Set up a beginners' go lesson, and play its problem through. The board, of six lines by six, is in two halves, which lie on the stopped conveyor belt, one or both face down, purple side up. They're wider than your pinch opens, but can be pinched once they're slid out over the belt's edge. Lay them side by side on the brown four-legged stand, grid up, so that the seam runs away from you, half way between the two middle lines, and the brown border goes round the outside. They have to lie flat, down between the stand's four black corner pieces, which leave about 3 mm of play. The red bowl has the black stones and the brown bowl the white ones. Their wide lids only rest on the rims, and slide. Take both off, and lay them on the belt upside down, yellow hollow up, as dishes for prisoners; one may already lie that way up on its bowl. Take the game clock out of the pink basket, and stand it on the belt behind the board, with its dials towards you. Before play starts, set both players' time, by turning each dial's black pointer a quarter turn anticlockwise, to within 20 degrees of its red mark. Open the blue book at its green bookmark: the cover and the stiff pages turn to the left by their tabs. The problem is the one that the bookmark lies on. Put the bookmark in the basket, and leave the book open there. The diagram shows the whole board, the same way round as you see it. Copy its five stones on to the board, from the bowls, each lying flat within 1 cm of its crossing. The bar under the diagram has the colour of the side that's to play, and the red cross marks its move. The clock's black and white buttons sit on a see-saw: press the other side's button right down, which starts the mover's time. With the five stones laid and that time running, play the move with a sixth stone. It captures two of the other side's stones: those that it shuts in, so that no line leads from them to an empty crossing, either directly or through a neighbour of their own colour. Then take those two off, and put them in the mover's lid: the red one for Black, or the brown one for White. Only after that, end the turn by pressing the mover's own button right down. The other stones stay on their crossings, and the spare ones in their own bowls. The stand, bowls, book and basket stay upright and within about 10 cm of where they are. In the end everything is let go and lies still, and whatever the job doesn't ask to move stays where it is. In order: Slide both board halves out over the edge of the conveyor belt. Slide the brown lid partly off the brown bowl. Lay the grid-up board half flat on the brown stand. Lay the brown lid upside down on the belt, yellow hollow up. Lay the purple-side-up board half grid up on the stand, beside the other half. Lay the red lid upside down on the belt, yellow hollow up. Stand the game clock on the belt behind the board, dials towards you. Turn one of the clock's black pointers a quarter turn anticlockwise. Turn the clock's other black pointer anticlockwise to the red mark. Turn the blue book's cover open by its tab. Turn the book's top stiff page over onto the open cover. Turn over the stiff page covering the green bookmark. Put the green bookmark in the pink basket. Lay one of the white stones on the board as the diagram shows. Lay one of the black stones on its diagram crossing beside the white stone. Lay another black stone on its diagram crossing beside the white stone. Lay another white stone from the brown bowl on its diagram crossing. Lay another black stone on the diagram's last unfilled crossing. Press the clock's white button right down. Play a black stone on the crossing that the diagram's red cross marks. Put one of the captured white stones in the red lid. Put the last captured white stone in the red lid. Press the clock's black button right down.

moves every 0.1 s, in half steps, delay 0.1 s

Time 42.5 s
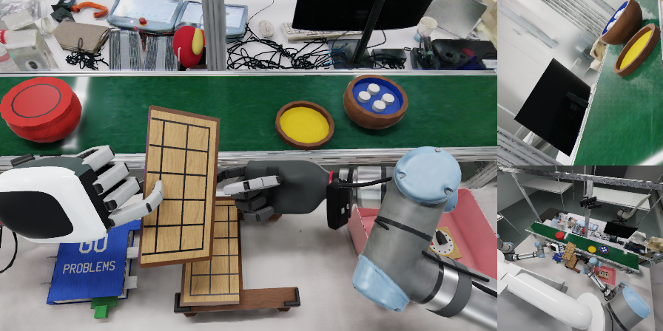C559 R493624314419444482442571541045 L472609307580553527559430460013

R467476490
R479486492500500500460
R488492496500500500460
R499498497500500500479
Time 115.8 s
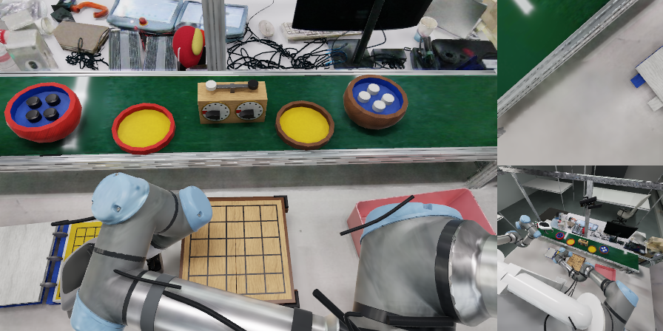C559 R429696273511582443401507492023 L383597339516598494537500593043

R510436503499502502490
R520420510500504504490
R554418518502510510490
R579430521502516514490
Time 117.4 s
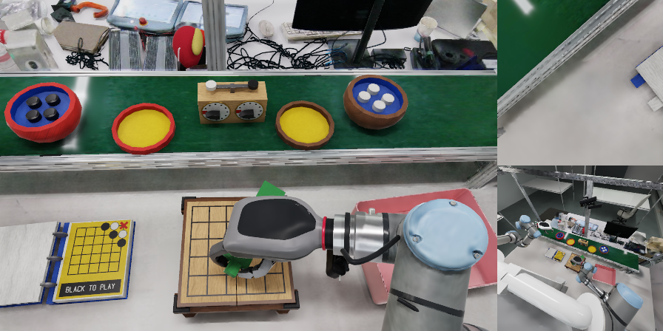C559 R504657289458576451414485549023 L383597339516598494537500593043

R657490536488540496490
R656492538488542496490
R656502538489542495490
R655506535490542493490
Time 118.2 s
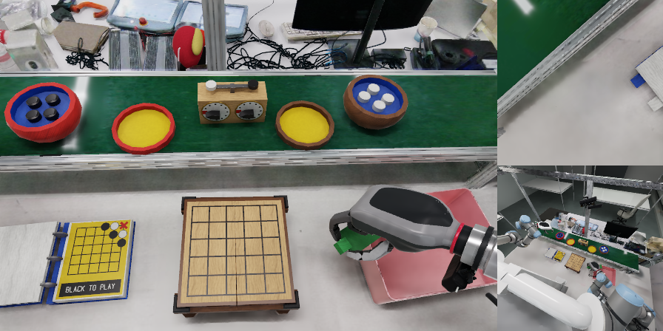C559 R560659301443576468451499587023 L383597339516598494537500593043

R647540533496538487490
R646544530497538487490
R630556527497534487490
R611562524496528489490
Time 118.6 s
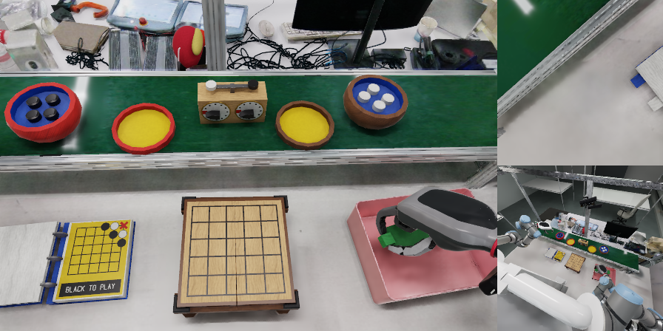C559 R587666307443579480473505596023 L383597339516598494537500593043

R566582515499516493490
R537596507500508496490
R509608500
R504606500
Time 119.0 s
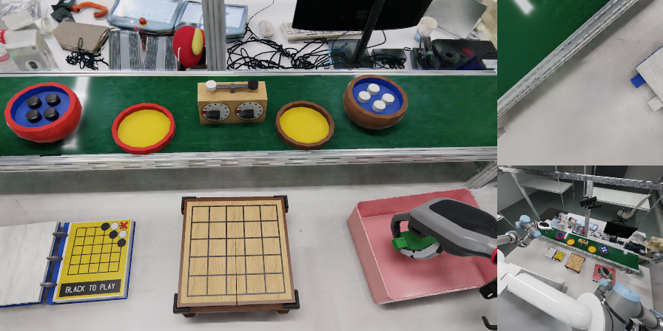C559 R598682310445582485483507598023 L383597339516598494537500593043

R497590501
R497572501
R499548502
R500536500
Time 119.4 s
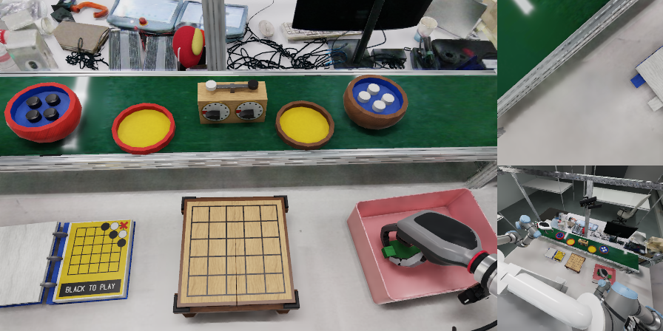C559 R599698310445582485484507598023 L383597339516598494537500593043

R499518502499502502529
R497508501499502502529
R497498501500500500522
R500498500500500500507
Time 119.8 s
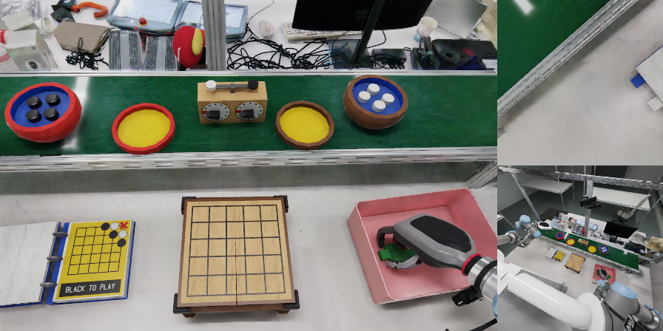C559 R599701310444582485484508598034 L383597339516598494537500593043

R499498502500500500505
R497496501502500501505
R499498502502500501505
R500498500500500500505
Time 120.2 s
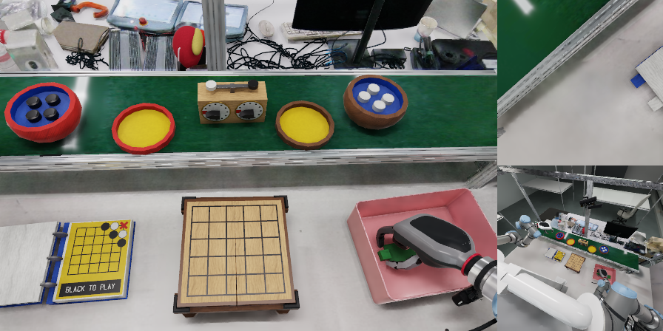C559 R598701310444582485484507598035 L383597339516598494537500593043

R502500501500500500505
R502500501501500498505
R499500502502500501505
R501502498500500500505
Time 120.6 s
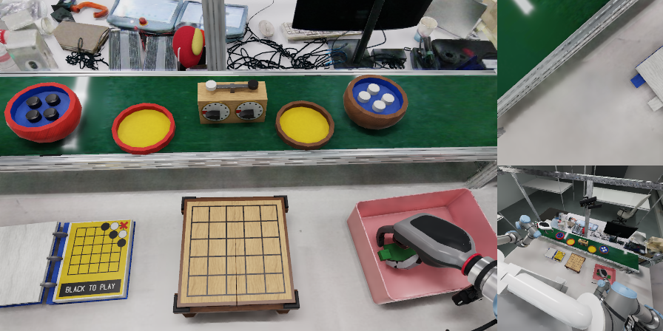C559 R599701310444582485484507598035 L383597339516598494537500593043

R498500499500500500505
R503500499498500499505
R500500500500500500505
R497500501499500502505
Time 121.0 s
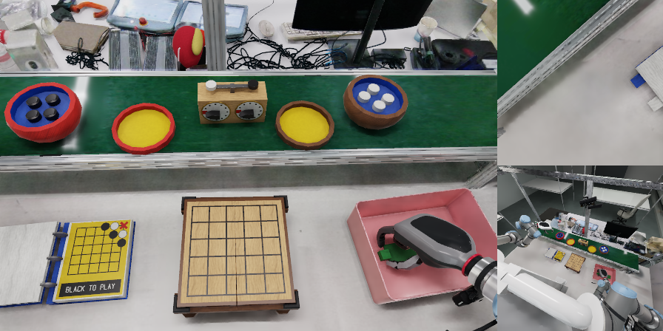C559 R599701310445582485484507598035 L383597339516598494537500593043

R499500502500500500505
R503500499500500500505
R502500501500500500505
R500498500500500500505
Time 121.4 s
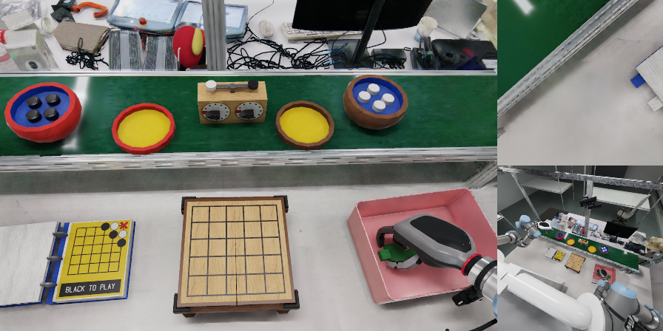C559 R599701310444582485484507598035 L383597339516598494537500593043

R498500499500500500505
R500500500500500500505
R497500501500500500505
R501502498500500500505
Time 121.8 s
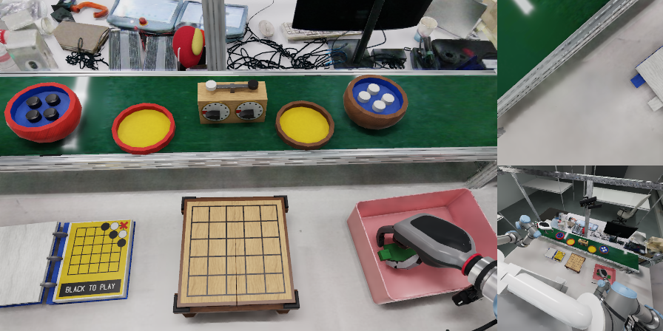C559 R598701310444582485484507598035 L383597339516598494537500593043

R502500501500500500505
R502500501500500500505
R503502499498500499505
R500500500500500500505
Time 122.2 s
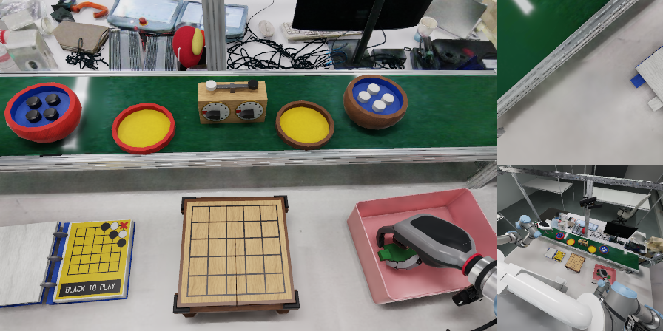C559 R599701310444582485484507598035 L383597339516598494537500593043

R497500501500500500505
R499498502500500500505
R500500500500500500505
R500500500500500500505
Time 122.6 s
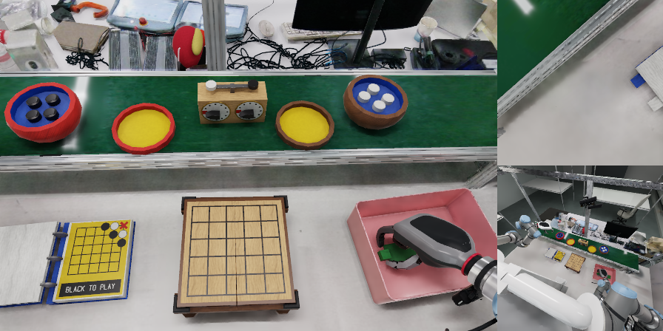C559 R599701310444582485484508598035 L383597339516598494537500593043

R500500500500500500505
R501500498500500500505
R498500499500500500505
R500500500500500500505
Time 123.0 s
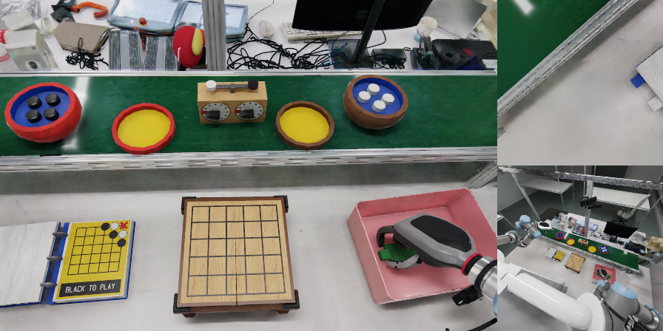C559 R599701310444582485484507598035 L383597339516598494537500593043

R500500500500500500505
R498500499500500500505
R500500500500500500505
R502500501500500500505
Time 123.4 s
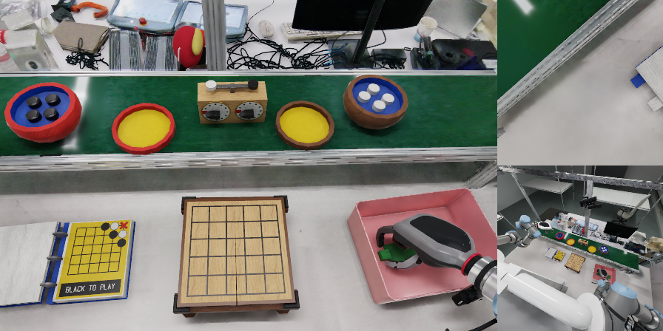C559 R599701310444582485484507598035 L383597339516598494537500593043

R498498499500500500505
R500500500500500500505
R502500501500500500505
R498500499500500500505
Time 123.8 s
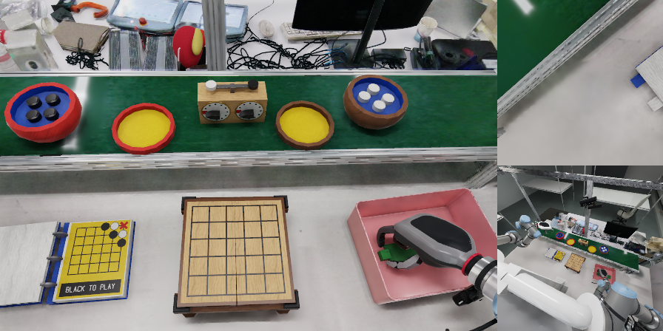C559 R599701310444582485484507598035 L383597339516598494537500593043

R503500499500500500505
R502500501501500498505
R497500501500500500505
R500502500500500500505
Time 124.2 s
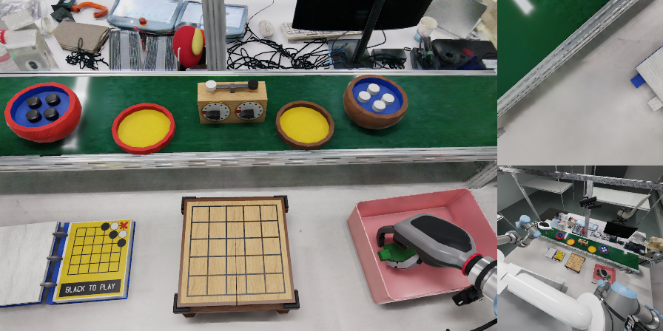C559 R599701310445582485484507598035 L383597339516598494537500593043

R498500499500500500505
R500500500500500500505
R503500499500500500505
R497500501501500503505
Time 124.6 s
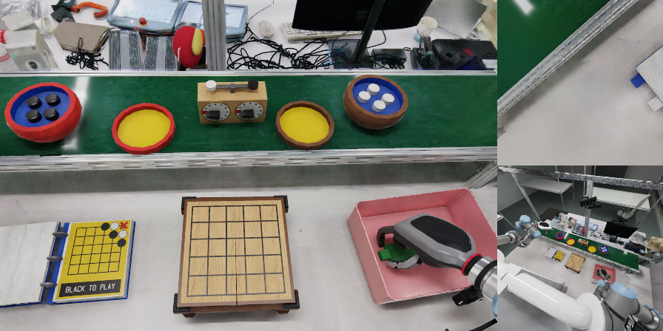C559 R599701310445582485484507598035 L383597339516598494537500593044

R500500500500500500505
R503500499501500498505
R501500498
hold
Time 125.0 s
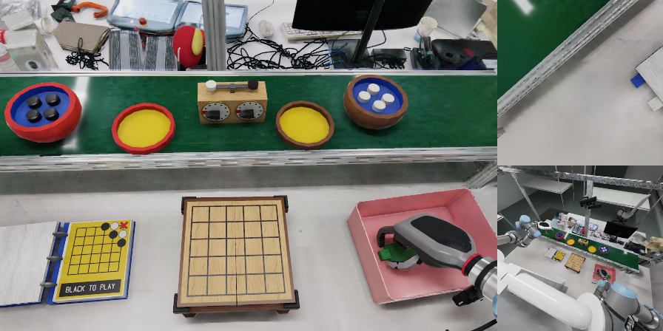C559 R599701310445582485484507598035 L383597339516598494537500593044

hold
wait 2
R500486500 L504512509497500496500
R500470500 L511522519495500493500
R502430501 L527552545490498484496
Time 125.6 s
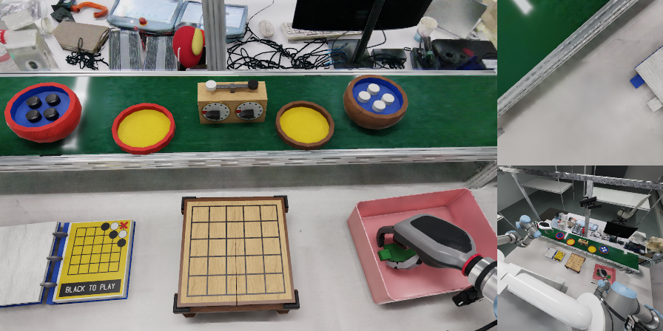C559 R598700310444582485484507598035 L383598340518598493536500593044

R503400504 L540576563487498478500
R501368507 L550600583481496470500
R500358509 L552608589479498467500
R499354533499502502500 L550606588480498468500
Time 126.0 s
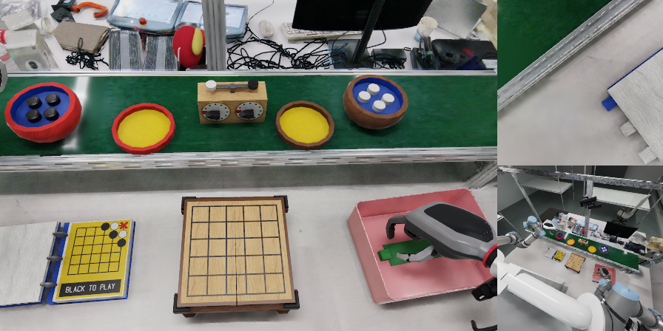C559 R598681310445582485484507598035 L390611353532594485535503594044

R497362555498504504500 L547598580481498470500
R494370580500504504500 L537570556488498479500
R492374588500504504500 L526548538492498485500
R493380599502504505505 L515520514496500494500
